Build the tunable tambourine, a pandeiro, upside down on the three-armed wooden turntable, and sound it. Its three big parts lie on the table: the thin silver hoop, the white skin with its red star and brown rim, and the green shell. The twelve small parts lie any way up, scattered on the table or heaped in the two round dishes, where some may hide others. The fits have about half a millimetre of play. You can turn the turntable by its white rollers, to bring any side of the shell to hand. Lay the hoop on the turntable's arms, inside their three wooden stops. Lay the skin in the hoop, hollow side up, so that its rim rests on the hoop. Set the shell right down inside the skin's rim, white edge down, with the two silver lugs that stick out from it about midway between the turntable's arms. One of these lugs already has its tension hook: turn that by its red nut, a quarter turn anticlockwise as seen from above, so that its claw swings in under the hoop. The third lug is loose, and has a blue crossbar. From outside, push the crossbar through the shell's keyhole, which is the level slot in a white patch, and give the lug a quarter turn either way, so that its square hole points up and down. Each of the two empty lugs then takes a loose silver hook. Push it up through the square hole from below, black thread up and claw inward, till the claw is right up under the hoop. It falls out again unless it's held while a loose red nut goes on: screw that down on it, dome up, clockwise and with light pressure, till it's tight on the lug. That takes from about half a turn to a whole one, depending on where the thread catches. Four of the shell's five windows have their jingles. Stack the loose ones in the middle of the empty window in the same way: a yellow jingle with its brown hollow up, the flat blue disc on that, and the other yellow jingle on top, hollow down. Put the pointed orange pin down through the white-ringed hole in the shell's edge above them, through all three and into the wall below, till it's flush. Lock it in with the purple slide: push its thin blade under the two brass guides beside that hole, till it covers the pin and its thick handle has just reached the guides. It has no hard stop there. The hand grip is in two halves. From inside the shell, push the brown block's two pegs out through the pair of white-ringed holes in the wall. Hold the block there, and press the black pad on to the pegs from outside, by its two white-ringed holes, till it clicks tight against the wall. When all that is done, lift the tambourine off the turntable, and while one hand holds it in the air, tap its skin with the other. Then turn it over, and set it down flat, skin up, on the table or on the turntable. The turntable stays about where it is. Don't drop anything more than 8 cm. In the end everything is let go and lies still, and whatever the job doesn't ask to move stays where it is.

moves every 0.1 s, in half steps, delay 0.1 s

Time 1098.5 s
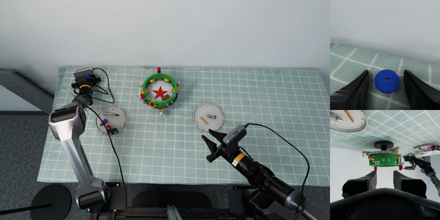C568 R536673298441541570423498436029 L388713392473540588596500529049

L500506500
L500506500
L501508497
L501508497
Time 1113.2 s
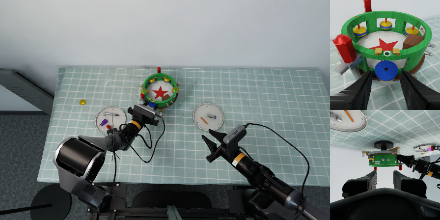C568 R536673298441541570423498436029 L480693335541541582590499456041

L435488481505466497505
L418490497506462499505
L418490504506466499500
L416490510504470500500
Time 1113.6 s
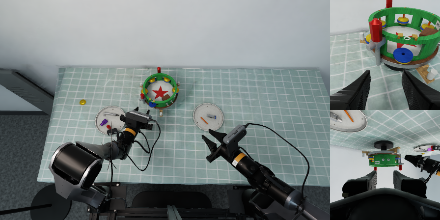C568 R536673298441541570423498436029 L469694331526540588596500471045

L412492514503472498500
L409494518503474498500
L436492513503482498500
L439496513503486498500
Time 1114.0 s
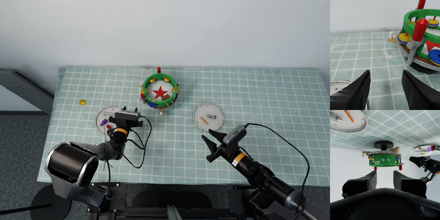C568 R536673298441541570423498436029 L455693333511539591599501487045

L435500515503486498500
L422504520502482499500
L446504514501488497500
L444504515501488497500
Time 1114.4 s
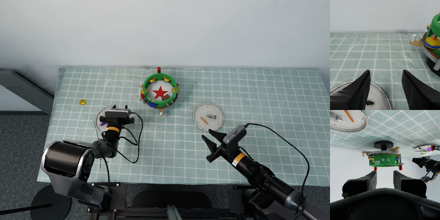C568 R536673298441541570423498436029 L443694336502538592600501497045

L436502521503486496500
L421504527503482498500
L446498523503488498500
L445498524503488498500
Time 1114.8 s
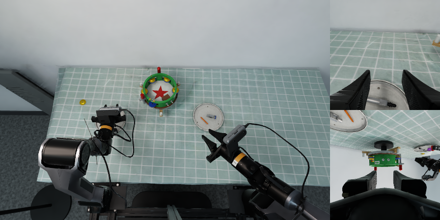C568 R536673298441541570423498436029 L432695338493539592600501507045

L437500526503486498500
L422504532503482498500
L445500524503488498500
L443502525503488498500
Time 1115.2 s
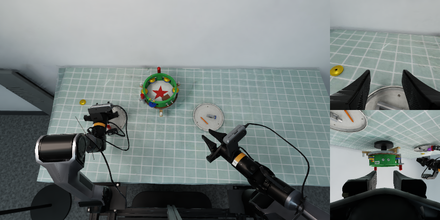C568 R536673298441541570423498436029 L421697341485538591599502516045

L435504527503484498500
L422506532503480498500
L443502525503486498500
L440506524503484498500
